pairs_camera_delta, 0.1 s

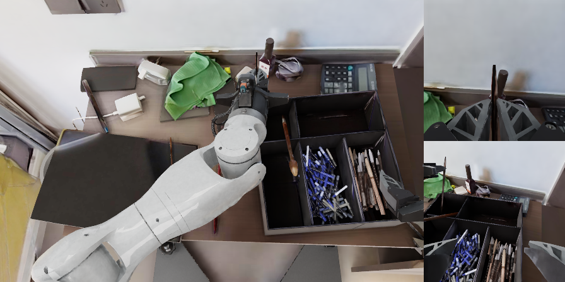R 344 56 606, -17 -50 85, 97 -25 4, 79. L 102 -154 783, 21 -73 65, 96 3 -28, 5. Camera 843, -7 -37 -93

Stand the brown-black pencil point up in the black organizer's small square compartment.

L: position x=+1 y=+5 z=+7 rotation rx=-0.1 ry=+0.1 rz=+0.1 grip=-5
